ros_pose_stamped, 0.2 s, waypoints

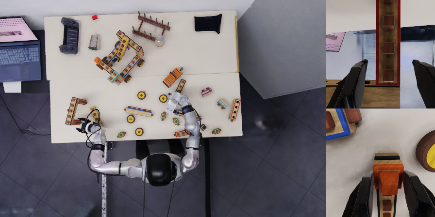R 351 -102 39, -2 2 -100, 51 86 1, 31. L 258 471 102, 28 82 -50, -95 32 -1, 51. Camera 240 -24 1505, 5 -1 -100, -9 -100 0
right_pose: {position: {x: 0.3511, y: -0.1019, z: 0.0388}, orientation: {x: -0.267, y: -0.964, z: -0.008, w: 0.013}}
right_gripper: {position: 0.0306}
left_pose: {position: {x: 0.2579, y: 0.4707, z: 0.1015}, orientation: {x: -0.505, y: 0.704, z: 0.287, w: 0.408}}
left_gripper: {position: 0.0505}

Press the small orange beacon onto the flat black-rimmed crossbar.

right_pose: {position: {x: 0.3517, y: -0.1041, z: 0.0387}, orientation: {x: -0.268, y: -0.963, z: -0.007, w: 0.013}}
right_gripper: {position: 0.0000}
left_pose: {position: {x: 0.2579, y: 0.4706, z: 0.1013}, orientation: {x: -0.505, y: 0.704, z: 0.288, w: 0.407}}
left_gripper: {position: 0.0515}
